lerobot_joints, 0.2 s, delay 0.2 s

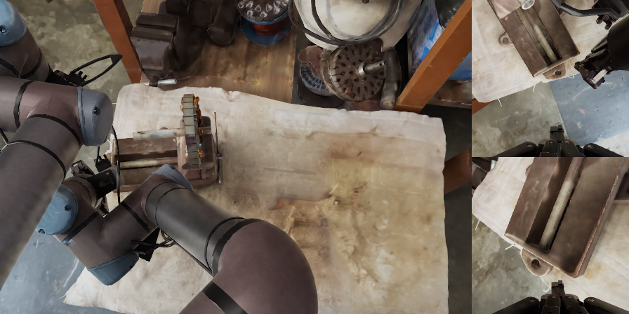R joints 143 -54 102 -159 -107 286, 378 333 29, 44 12 -89, -73 -53 -43, 0. L joints 87 -93 115 -114 -85 -73, 459 392 192, 5 9 -100, -94 33 -2, 1. Camera 75 -14 1010, 38 5 -92, 12 -99 0
{"right_j1.pos": 142.6, "right_j2.pos": -54.2, "right_j3.pos": 101.9, "right_j4.pos": -159.3, "right_j5.pos": -106.8, "right_j6.pos": 286.5, "right_grip.pos": 0, "left_j1.pos": 87.1, "left_j2.pos": -92.9, "left_j3.pos": 114.8, "left_j4.pos": -113.9, "left_j5.pos": -85.4, "left_j6.pos": -72.8, "left_grip.pos": 1}

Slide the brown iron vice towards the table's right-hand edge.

{"right_j1.pos": 144.9, "right_j2.pos": -51.4, "right_j3.pos": 103.6, "right_j4.pos": -166.7, "right_j5.pos": -115.7, "right_j6.pos": 307.7, "right_grip.pos": 0, "left_j1.pos": 89.8, "left_j2.pos": -75.7, "left_j3.pos": 115.0, "left_j4.pos": -121.1, "left_j5.pos": -93.8, "left_j6.pos": -100.9, "left_grip.pos": 0}
